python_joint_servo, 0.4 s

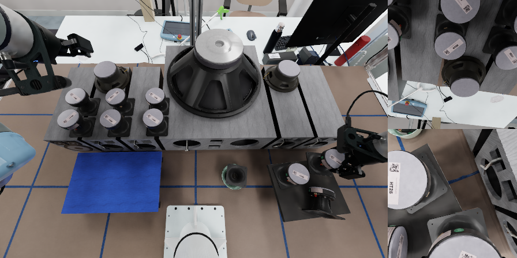R joints 50 -115 141 -83 122 -18, 278 -508 244, -1 -1 -100, 93 -38 0, 81. L joints -57 -126 -141 -52 -93 115, 516 341 496, 59 16 -80, -27 96 0, 87. Camera 165 11 811, 39 -1 -92, -1 -100 1
right.servo_j([0.867, -2.000, 2.461, -1.453, 2.131, -0.307])
right.gripper.move(0.081)
left.servo_j([-1.003, -2.202, -2.453, -0.900, -1.631, 2.001])
left.gripper.move(0.087)

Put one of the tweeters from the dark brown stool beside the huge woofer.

right.servo_j([1.027, -1.573, 2.510, -2.019, 2.217, -0.608])
right.gripper.move(0.041)
left.gripper.move(0.088)
